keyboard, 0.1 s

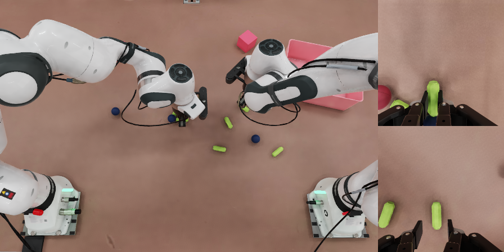R 231 970 480, 0 100 0, 67 0 74, 42. L -32 1013 423, 0 100 -1, 1 -1 -100, 17. Camera 1032, 0 93 36, 100 0 0

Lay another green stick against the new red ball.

L> x17
